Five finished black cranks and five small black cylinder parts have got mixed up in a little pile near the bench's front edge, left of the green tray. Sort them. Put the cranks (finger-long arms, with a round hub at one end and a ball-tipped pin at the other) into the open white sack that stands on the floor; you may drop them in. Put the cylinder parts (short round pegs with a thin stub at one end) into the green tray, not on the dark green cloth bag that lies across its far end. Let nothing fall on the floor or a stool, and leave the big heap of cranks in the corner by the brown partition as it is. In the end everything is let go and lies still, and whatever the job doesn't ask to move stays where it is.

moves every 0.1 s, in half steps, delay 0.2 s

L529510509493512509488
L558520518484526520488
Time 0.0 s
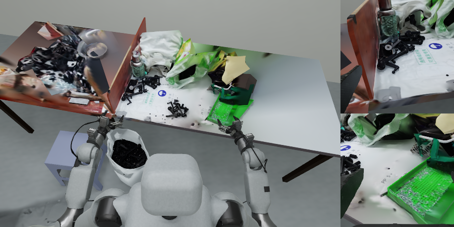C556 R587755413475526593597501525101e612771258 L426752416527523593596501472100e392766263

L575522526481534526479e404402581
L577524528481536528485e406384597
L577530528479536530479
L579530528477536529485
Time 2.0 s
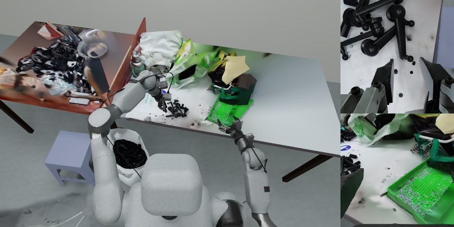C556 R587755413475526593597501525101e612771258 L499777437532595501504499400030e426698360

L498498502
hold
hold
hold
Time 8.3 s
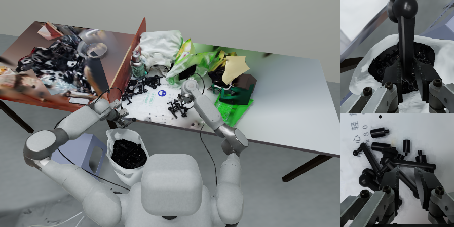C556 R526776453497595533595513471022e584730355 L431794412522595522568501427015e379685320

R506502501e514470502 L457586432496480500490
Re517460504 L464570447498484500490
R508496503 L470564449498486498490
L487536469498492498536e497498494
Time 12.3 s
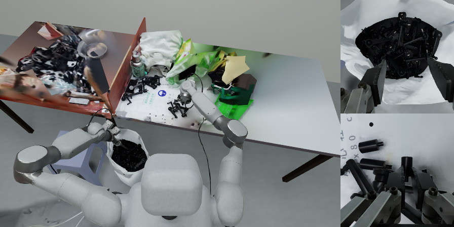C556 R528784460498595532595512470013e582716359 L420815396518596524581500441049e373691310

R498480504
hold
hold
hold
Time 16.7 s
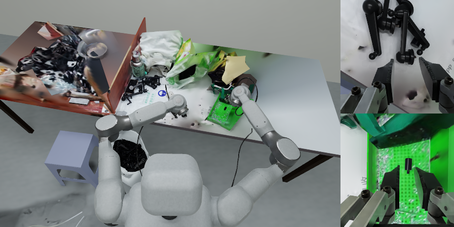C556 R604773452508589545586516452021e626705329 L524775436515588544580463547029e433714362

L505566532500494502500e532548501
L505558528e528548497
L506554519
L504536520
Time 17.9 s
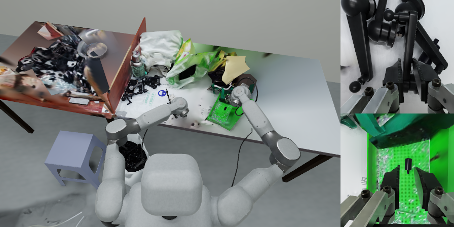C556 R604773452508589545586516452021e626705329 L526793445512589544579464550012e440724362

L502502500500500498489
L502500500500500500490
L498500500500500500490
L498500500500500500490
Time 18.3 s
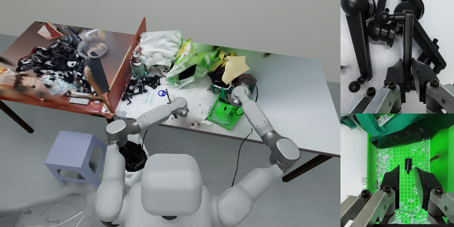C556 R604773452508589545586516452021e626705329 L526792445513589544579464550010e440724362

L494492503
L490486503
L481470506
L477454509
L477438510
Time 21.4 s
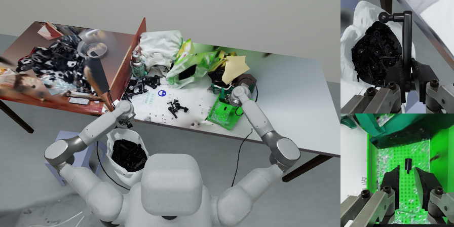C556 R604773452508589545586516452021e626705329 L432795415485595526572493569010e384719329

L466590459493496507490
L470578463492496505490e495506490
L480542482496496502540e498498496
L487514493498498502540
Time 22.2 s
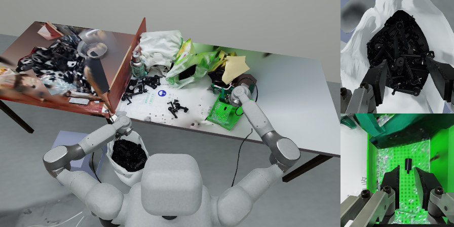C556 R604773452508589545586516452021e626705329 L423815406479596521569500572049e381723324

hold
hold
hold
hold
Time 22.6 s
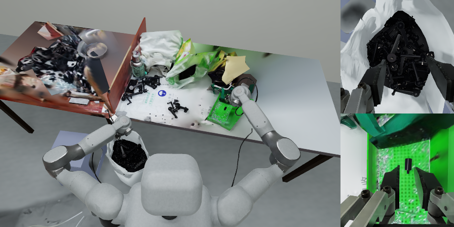C556 R604773452508589545586516452021e626705329 L423814406479595521569499572049e382722325

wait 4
L527480507
L552458513
L587432525504508500494
L600418530508512499494
L610412531510514499492
L610412531508512499495e547460559
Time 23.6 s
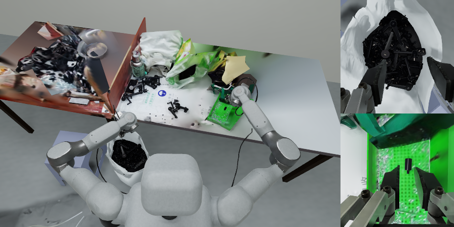C556 R604773452508589545586516452021e626705329 L436804409479595523571499570045e387720332

L612416530508512499494e551436565
L606416531510514501500
L608428533508514501494
L614440532508512499495
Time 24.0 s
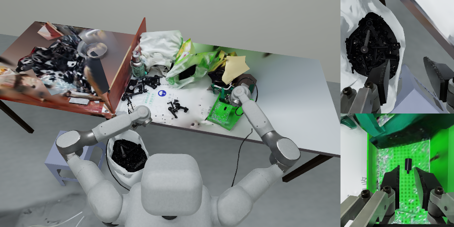C556 R604773452508589545586516452021e626705329 L458787415482593531577494563038e397712344

L620460533508512501494
L624476533506512501500e596476556
L628490533506512501500
L627492537508510501500
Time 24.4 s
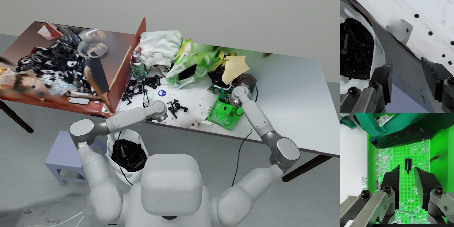C556 R604773452508589545586516452021e626705329 L483778421485592537583491556032e413705354

L616498532506510499500
L606498529506508499500
L585498525504506502500
L576502518504506502500
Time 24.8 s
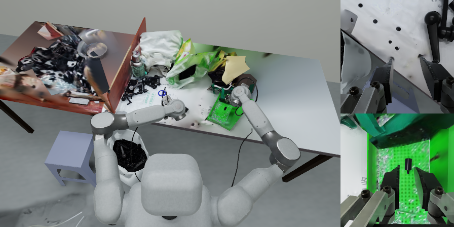C556 R604773452508589545586516452021e626705329 L506777428488590543586488549032e431704362

L539502512
L512504503
L498504500
L500504498
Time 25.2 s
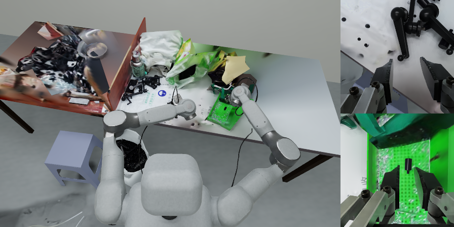C556 R604773452508589545586516452021e626705329 L516776430489589545587487547032e441704364

L500504498
hold
hold
hold
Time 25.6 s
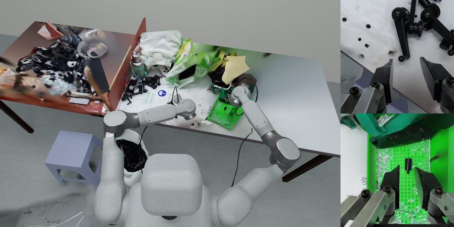C556 R604773452508589545586516452021e626705329 L516777430489589545587488547032e441705364

hold
L494518515
L485536532
L480556540
L482562542
L488540523
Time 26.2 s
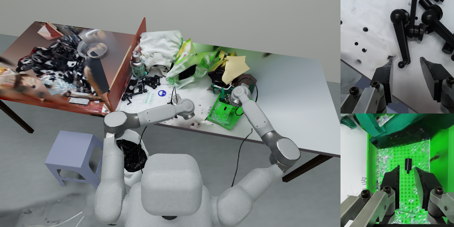C556 R604773452509589545586516452021e626705329 L514783435489589545588487546032e441707364

L492534517
L496536521
L494540519
L494532515
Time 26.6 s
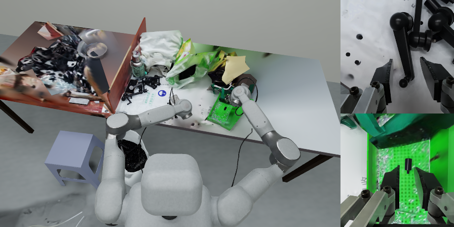C556 R604773452509589545586516452021e626705329 L513791440489589545588487547032e442711364

L497514508500500498492e500518498
L498504502500500500492e496514498
L500500500500500498486
L500498502500500498490
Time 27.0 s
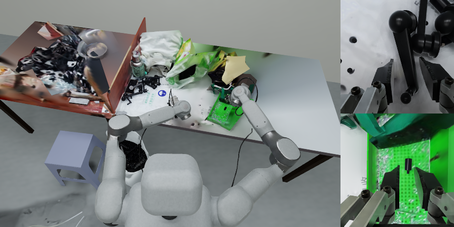C556 R604773452509589545586516452021e626705329 L512795442489589544588488547026e443715364

L500498500500500500490
L498498500500500500494
L498498502500500500483
L500498502500500500483
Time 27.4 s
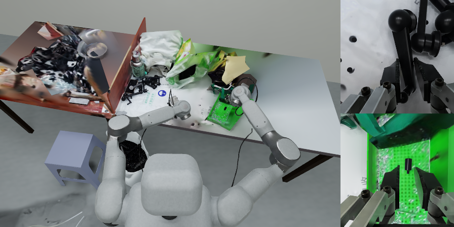C556 R604773452509589545586516452021e626705329 L512795442489589544588488546017e443715364

L500498502500500500484
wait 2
L500490500
L500482500
L500460500
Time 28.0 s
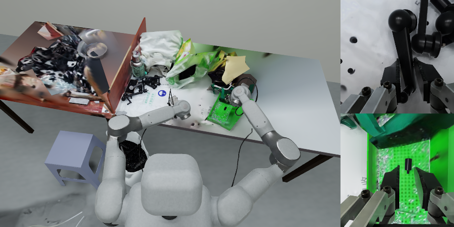C556 R604773452509589545586516452021e626705329 L512795442489589544588488546016e443715364

L500446502
L500432504
L500426502
L500430502
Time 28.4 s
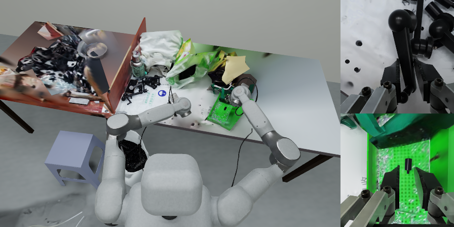C556 R604773452509589545586516452021e626705329 L512786441489589544588488546016e442711364

L502436504
L500464502
L500486502
hold
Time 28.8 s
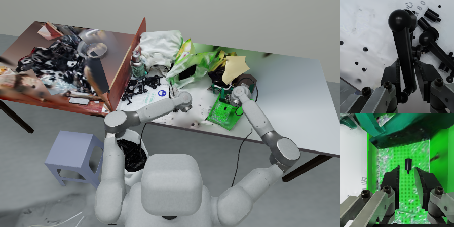C556 R604773452509589545586516452021e626705329 L512774442489589544588487546016e441706364

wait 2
L462504498498498500490
L425506498496496500490
L383506498494494501490
L371508494494494501490
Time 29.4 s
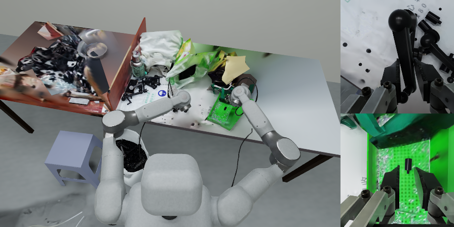C556 R604773452509589545586516452021e626705329 L505775442489590543587488548016e435705362

L362508487494494501490
L365510478492494501490
L371512461492494501490e400516450
L376512447494494501490e399518442
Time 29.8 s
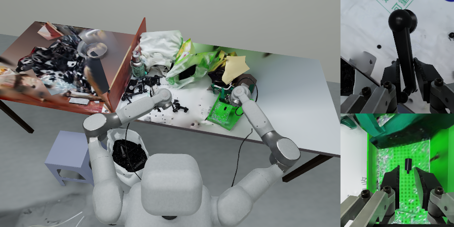C556 R604773452509589545586516452021e626705329 L477776439486591538585491552016e416706356

L393520423494494499490
L403524406494494499490
L419550404492496499490
L424572410492496501490
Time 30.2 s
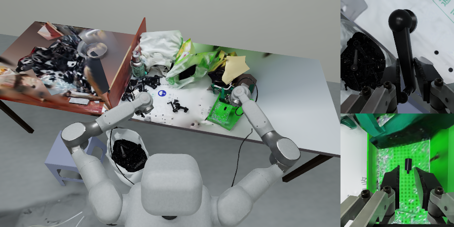C556 R604773452509589545586516452021e626705329 L454780426484593533582494557016e397708344

L433598417492494501490
L437608422492494501490
L446606431492496501490
L451600439492494501490
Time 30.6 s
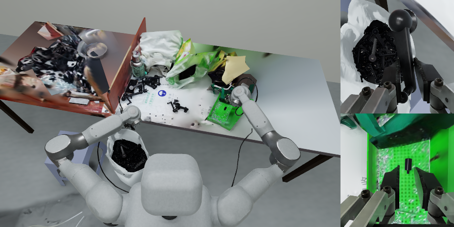C556 R604773452509589545586516452021e626705329 L439796410483594528580496560016e385712331

L461582452494494501490
L465572457494496501490
L481540476496498500534
L493516489498500500534
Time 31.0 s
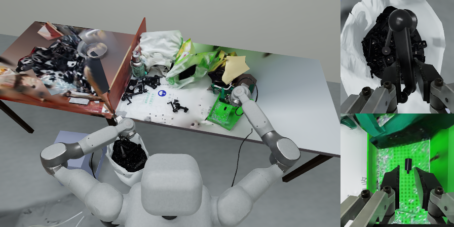C556 R604773452509589545586516452021e626705329 L431813401482595524578499563016e380716325

L500500502500500500529
L500500502500500500511
hold
hold
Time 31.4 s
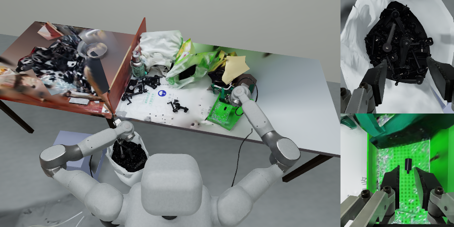C556 R604773452509589545586516452021e626705329 L430815399481596523577500563048e379717323

hold
hold
hold
hold
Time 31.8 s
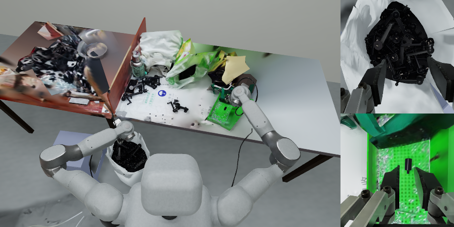C556 R604773452509589545586516452021e626705329 L430815399481596523577500563048e380717325

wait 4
L519476512502500500496
L541454526
L567424543504508496491
L578412550505514493492
L578404554507514491489
L580404554507514491493
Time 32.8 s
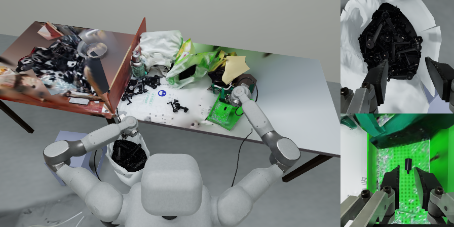C556 R604773452509589545586516452021e626705329 L441803405485596525581498559041e384715330

L583408558507512493490
L589414557507512493493
L597432560507514491489
L602446566507514491493
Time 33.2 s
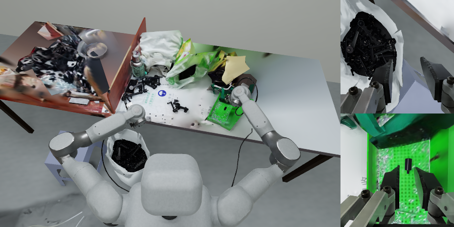C556 R604773452509589545586516452021e626705329 L459785415493595529586491551030e392711340

L608468567505512491490
L610480569505512491493
L608490567505512493495
L606492569505512493500e587524545
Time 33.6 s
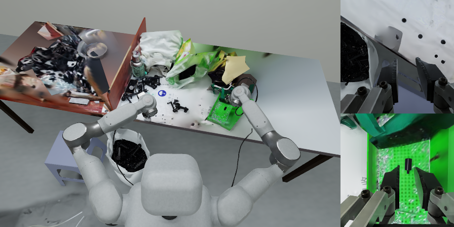C556 R604773452509589545586516452021e626705329 L481778428502594533590483541019e406710350

L595492562503510494500e582528537
L588500553501508492500
L571500547501508494500
L561500540502506496500
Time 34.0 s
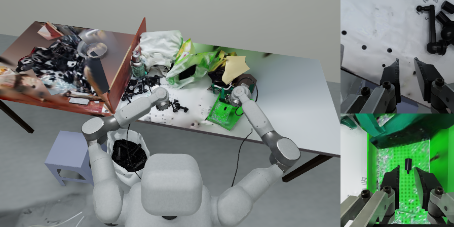C556 R604773452509589545586516452021e626705329 L502776441510593536592478532017e421712358

L529500525
L507498509e510512501
L494498505e498512498
hold
